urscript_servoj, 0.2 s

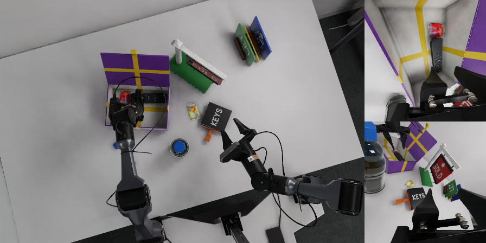R joints 64 77 -37 87 -48 -95, 287 -76 196, 91 18 -39, 38 -75 55, 61. L joints -6 115 -92 -16 52 -60, 469 206 97, 31 -25 -92, 82 -42 39, 48. Camera 223 105 1470, 10 -2 -99, -27 -96 -1
servoj([1.1196, 1.3414, -0.6447, 1.5188, -0.8453, -1.6597]) # right
rq_move(100) # right
servoj([-0.1063, 2.0046, -1.6083, -0.2827, 0.9114, -1.0481]) # left
rq_move(133) # left

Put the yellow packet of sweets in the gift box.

rq_move(97) # right
servoj([-0.1487, 1.9894, -1.6357, -0.2430, 0.9749, -0.9196]) # left
rq_move(135) # left
